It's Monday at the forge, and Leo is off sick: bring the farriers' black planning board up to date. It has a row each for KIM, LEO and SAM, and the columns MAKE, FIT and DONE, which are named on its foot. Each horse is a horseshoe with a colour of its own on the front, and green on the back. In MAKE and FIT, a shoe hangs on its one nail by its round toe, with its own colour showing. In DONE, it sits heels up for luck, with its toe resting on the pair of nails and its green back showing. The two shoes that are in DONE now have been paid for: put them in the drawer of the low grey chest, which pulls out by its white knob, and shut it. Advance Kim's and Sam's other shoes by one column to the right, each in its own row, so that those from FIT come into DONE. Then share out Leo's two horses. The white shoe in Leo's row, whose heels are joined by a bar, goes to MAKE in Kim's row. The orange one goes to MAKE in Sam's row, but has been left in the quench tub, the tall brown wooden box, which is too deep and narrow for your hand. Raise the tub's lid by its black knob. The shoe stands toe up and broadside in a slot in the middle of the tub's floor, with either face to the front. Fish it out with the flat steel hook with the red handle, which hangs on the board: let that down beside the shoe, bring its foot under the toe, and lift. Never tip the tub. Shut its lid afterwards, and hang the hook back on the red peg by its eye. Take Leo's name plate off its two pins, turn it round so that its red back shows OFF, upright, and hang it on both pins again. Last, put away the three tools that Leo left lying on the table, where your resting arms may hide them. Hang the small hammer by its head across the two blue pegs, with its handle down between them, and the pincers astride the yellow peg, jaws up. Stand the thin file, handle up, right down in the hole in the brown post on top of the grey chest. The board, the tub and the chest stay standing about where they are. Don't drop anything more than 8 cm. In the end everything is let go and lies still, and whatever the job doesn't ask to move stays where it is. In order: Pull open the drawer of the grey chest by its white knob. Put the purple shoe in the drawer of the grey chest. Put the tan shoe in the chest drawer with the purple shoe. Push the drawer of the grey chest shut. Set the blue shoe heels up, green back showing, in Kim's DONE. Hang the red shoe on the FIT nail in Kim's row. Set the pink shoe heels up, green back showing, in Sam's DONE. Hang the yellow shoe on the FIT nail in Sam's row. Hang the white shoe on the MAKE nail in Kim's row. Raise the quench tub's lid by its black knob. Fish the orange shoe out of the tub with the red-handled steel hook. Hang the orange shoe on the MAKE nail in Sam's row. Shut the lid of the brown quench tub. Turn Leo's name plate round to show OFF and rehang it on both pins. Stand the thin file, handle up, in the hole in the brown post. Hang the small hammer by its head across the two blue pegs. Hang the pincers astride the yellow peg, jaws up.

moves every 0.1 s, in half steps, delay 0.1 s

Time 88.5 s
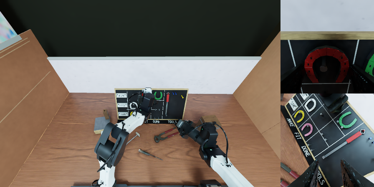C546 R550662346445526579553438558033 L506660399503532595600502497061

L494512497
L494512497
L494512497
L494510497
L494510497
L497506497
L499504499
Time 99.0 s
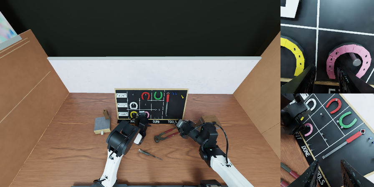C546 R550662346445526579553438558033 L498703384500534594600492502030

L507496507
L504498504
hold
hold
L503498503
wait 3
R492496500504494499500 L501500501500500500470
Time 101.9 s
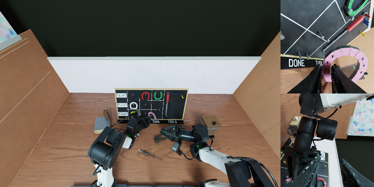C546 R524656327402499519500400493033 L514681365571518568544413477011

R496494513 L523438374453570445490
R496494513 L513442367453572454490
R496494513 L507450361453572462490
R496494513 L499462373456566474490
R497498509 L495468385462558482490
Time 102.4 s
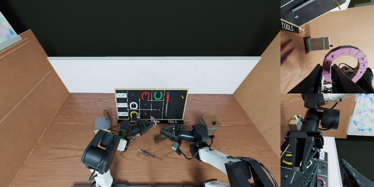C546 R523656328402498520500400492033 L516672346594505533508401492011

R499500504 L492476405469546489490
L492478417474538492490
L494482441483526495490
L495486459489516497490
L495488470496508499490
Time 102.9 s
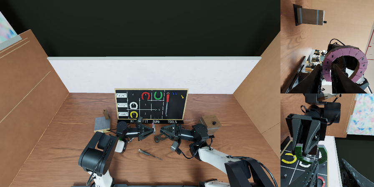C546 R523655328402498521500400492033 L516669334600501509501400508011

L496488476
L496490482
L497490483
L496490484
L496490484
L496490484
L496490484
L496490484
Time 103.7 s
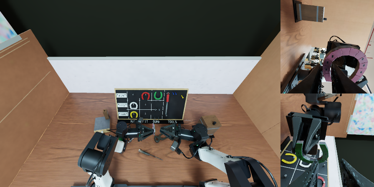C546 R523655328402498521500400492033 L516669333600501507501400509011

L498492487
L499496493
L499500496
hold
hold
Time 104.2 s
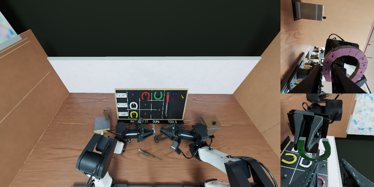C546 R523655328402498521500400492033 L515668331600501506500400509011

hold
hold
hold
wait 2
R484502504
R468502507
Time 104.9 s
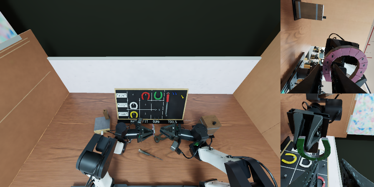C546 R523655328402498520500400492033 L515668331600501506500400510011

R459502510
R461500515499504499500
R468498516
R475496514
R485498510
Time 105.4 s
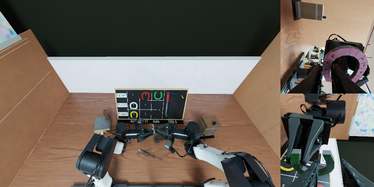C546 R514656330402500519499400494033 L515668331600501506500400509011

R496500507
R500500506
hold
R501498501501500501467
R500500500501500501467
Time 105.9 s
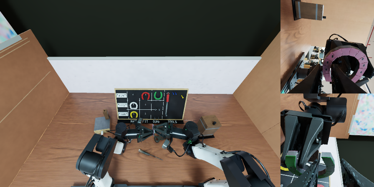C546 R513656331402500521499400494022 L515668331600501506500400509011

R500498500501500501489
R501500499497500500489
R501500499497500500489
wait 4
L501500501503500500519
L501500501501500501519
L501500501500500500514
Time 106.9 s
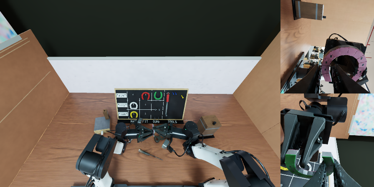C546 R513656331402500521499400494012 L515668331600501506500400509022

R501494499
R501494499
R501496499 L501504501493500501500
R501496499 L484504502493500501500
R501496499 L467504499494500500500
